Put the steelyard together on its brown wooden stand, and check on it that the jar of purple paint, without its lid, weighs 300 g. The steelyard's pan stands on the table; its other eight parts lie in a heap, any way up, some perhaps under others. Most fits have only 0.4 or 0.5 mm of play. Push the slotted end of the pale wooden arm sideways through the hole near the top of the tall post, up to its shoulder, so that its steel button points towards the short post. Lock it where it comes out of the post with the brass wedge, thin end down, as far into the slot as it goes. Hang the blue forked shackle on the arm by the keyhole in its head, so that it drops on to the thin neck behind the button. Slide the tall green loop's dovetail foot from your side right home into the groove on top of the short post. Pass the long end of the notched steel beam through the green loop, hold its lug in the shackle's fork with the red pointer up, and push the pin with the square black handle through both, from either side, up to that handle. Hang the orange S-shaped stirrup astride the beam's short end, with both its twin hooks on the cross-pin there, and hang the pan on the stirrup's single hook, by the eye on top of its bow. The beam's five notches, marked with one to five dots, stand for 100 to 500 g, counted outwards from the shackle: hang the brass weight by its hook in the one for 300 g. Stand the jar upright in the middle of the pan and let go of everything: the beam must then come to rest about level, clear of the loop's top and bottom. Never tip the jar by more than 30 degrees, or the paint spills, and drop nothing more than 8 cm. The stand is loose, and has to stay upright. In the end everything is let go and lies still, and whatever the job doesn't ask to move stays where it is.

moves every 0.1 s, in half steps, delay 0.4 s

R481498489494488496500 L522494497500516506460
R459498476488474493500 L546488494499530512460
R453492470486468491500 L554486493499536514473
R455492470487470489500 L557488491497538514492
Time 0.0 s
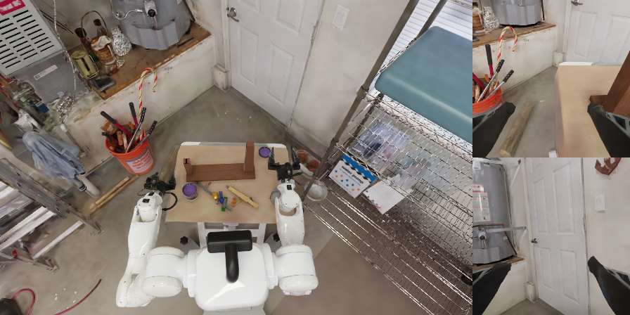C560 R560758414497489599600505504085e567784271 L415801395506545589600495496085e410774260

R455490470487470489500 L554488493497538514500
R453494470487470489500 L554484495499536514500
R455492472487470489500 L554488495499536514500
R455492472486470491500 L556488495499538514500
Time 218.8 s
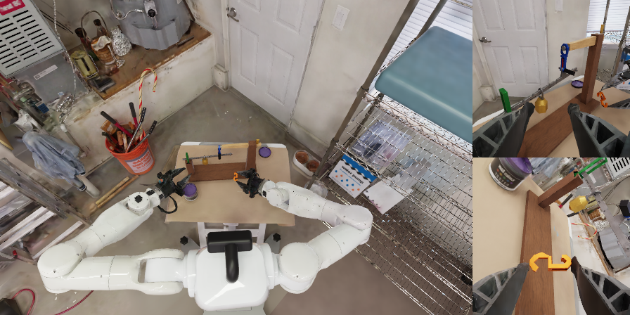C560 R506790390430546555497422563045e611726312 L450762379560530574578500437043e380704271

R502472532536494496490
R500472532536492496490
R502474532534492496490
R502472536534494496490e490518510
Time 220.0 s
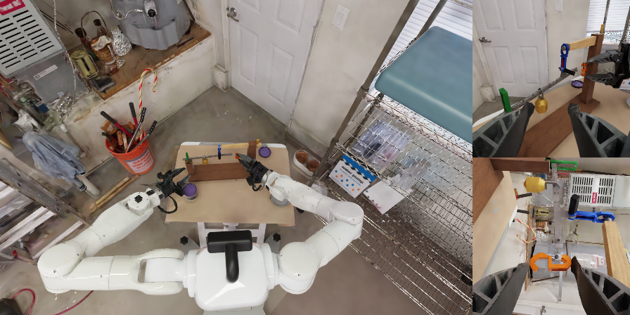C560 R507775409425510565487401500045e606730317 L450762379560530574578500437043e380704271

R496492508
R498492504
R498494502
R498496502
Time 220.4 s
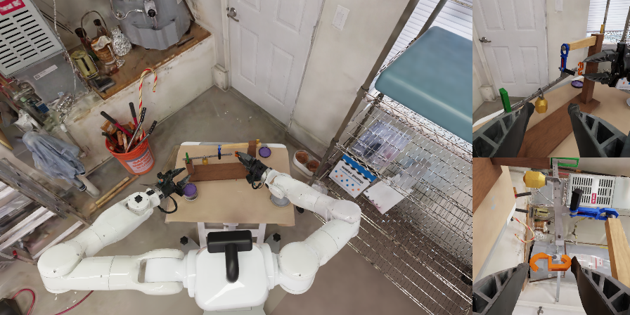C560 R507775412425509565487401498045e605731318 L450762379560530574578500437043e380704271

R498496502
hold
hold
hold
hold
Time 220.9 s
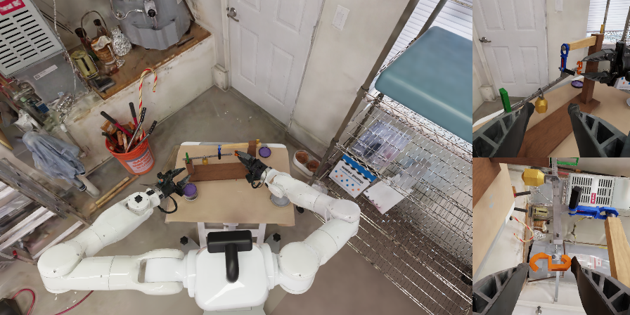C560 R506774413425508565487401497045e604731319 L450762379560530574578500437043e380704271

R496502496
R490502494
R490502494
R490506492500502500490
R490506490
R488506489
R494504494
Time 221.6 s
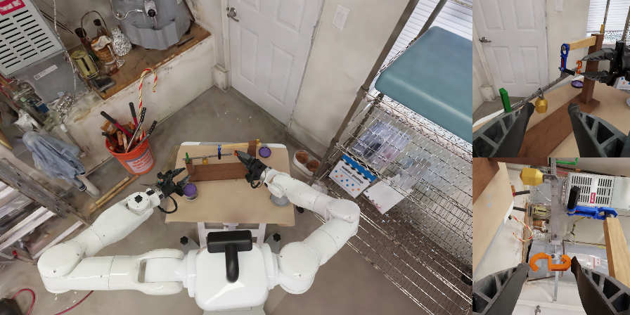C560 R506774413425508565487401497045e604731319 L450762379560530574578500437043e380704271

R498504496
R500504498
R500504498
R498504496
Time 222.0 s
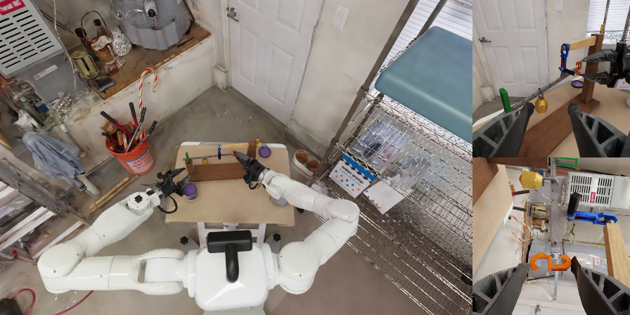C560 R504774412425508566487401497045e604732319 L450762379560530574578500437043e380704271

R498504498
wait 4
R500502498
R498502498
R494500498
R492500498
R490500498
R490500498
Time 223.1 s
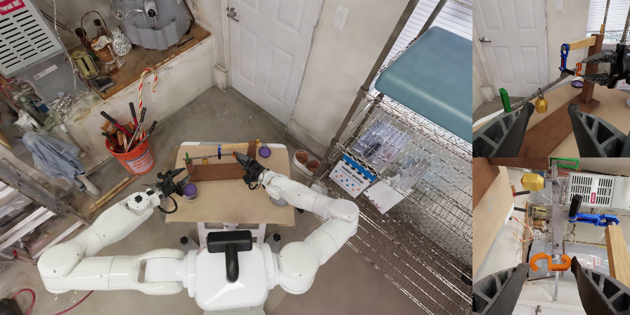C560 R504775411425508566487401497045e604732319 L450762379560530574578500437043e380704271

R494500498
hold
hold
hold
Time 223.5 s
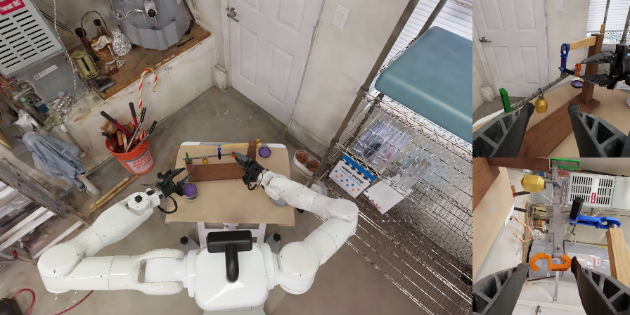C560 R503775411426508566486401497045e603732320 L450762379560530574578500437043e380704271

R496498500
R494498500
R490498500
R486500499
R486500499
R486500499
R492500500
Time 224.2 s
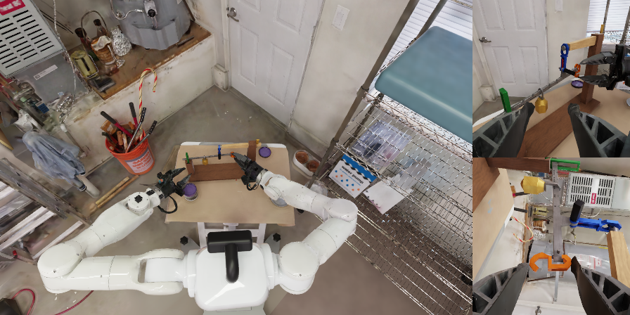C560 R502775411425508566486401497045e603732320 L450762379560530574578500437043e380704271

R496498500
R500504500
R502508500
R502508502
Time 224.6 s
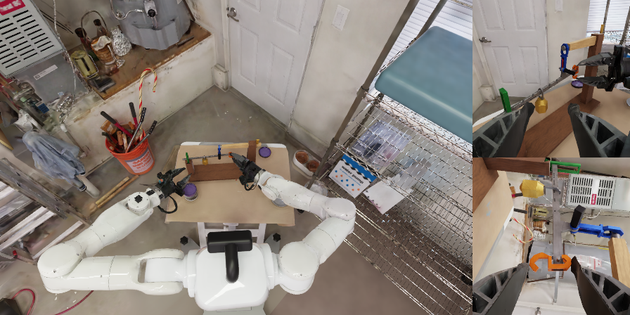C560 R499775411425508566486401497045e602733321 L450762379560530574578500437043e380704271

R502504502
hold
hold
R500500500500500500515
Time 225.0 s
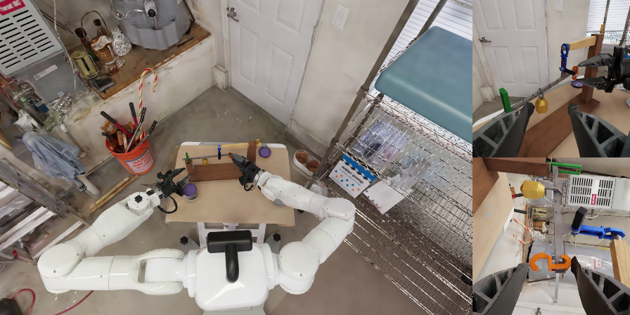C560 R499776411425508566487401497045e601733321 L450762379560530574578500437043e380704271

R500500500500500500515
R500500500500500500513
hold
hold
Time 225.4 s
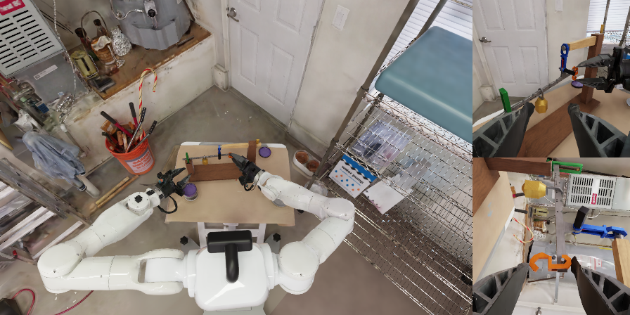C560 R499777411426508566487401497045e601733321 L450762379560530574578500437043e380704271

hold
hold
hold
hold
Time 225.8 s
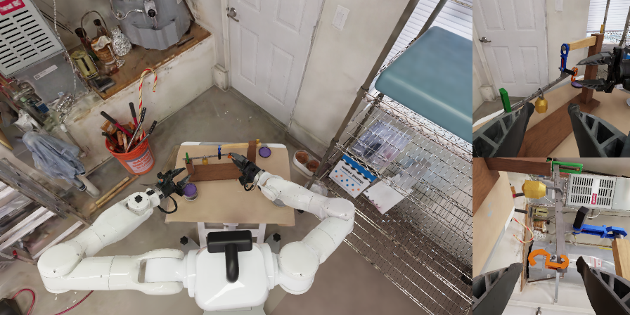C560 R499777411426508566487401497058e602733321 L450762379560530574578500437043e380704271

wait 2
R517498485
R536496470
R550496460498502502487
R550494456498502502487
R554494457498508504492
R562494461498516508500
R562496461498518508500
R562498461498518508500
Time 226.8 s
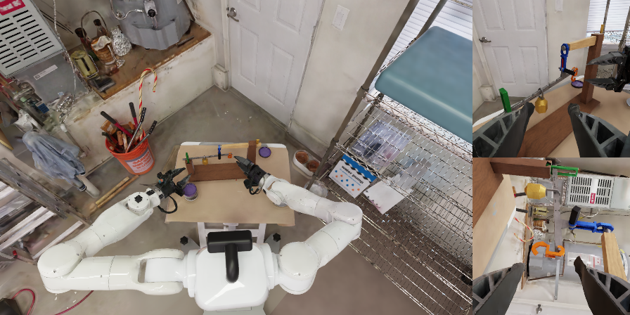C560 R506776405426508567487401497050e607731315 L450762379560530574578500437043e380704271

R562500461498518510500
R564502461496518510500
R539502476496512506500
R539504476498512506500
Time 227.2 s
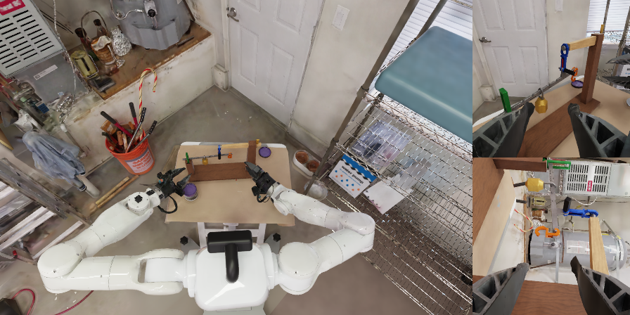C560 R518774397433505574492400499046e614729305 L450762379560530574578500437043e380704271

R553506471498516508500
R568516463496520508500
R539508476498512504500
R539512476498512504500
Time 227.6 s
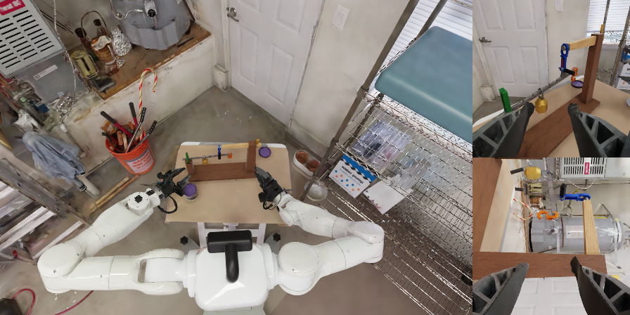C560 R529774391441502581498400501046e618726297 L450762379560530574578500437043e380704271

R555512471498516508500
R566524463496518508500
R539514476498512504500
R539516478496512504500
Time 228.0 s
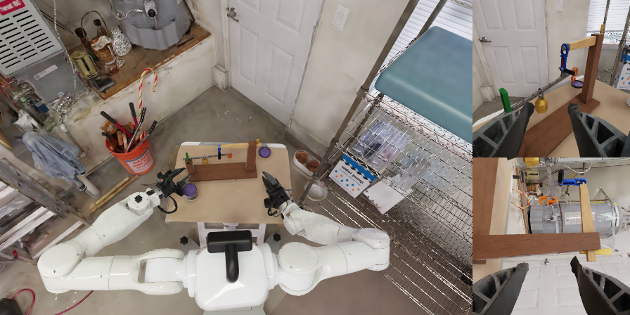C560 R539776386450501586502400502046e620724291 L450762379560530574578500437043e380704271

R553518471498516508500
R566528463496518508500
R539522478496512504500
R539522480498512504500
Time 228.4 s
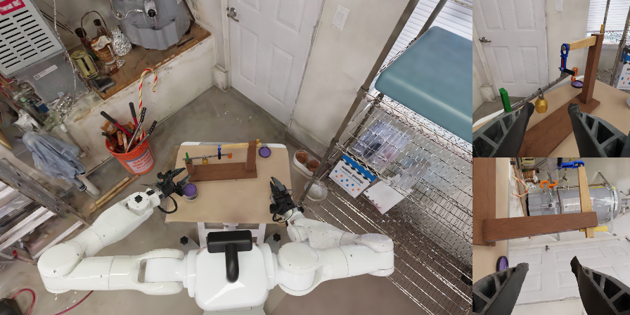C560 R548778380458500591507400503046e621723286 L450762379560530574578500437043e380704271

R551524472500516506500
R558536467496516506500
R537524478496510504500
R531520483498508504500
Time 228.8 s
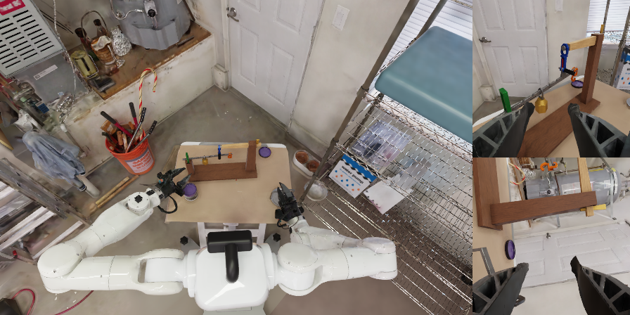C560 R558782375468499595513401504046e622722284 L450762379560530574578500437043e380704271

R533518486500508504500
R529522483498508502500
R523516487498508502500
R516512491498506502500
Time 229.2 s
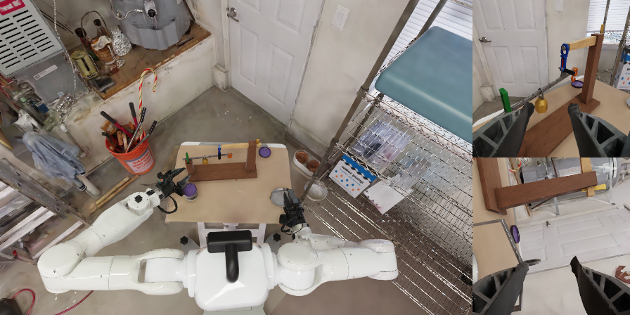C560 R567787370477499597517402503046e622722283 L450762379560530574578500437043e380704271

R514510493
R512510493500504502500
R514510493
R512510493498504502500
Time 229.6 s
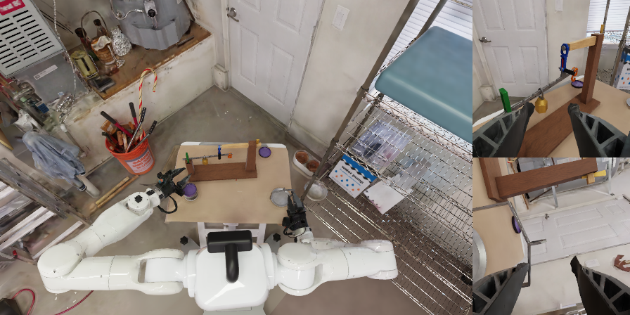C560 R572790367482499598520402503046e621723283 L450762379560530574578500437043e380704271

R514508493
R508504496
R506502498
R504500500
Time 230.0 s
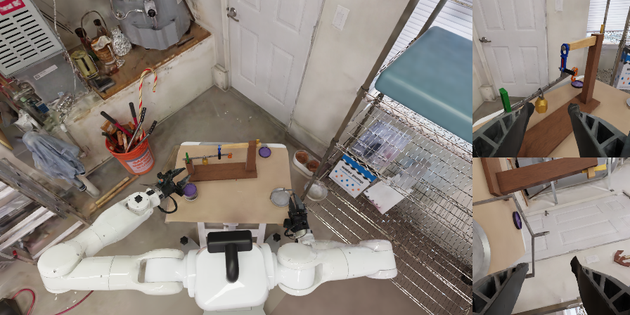C560 R574791365484499599521402503046e621724283 L450762379560530574578500437043e380704271

R504500500
R504500500
R504500500
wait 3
R495516518500502500477
R490526532500502500477
R484520531502500502487
R491510528
